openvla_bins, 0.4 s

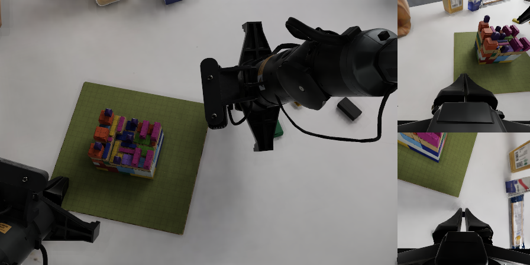R 54 -55 740, -27 3 96, -9 -100 1, 6. L -184 72 710, 23 -38 90, 96 26 -14, 0. Camera 688, -2 -40 -92

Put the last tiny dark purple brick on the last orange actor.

119 122 129 133 102 175 0 128 128 128 128 128 128 0
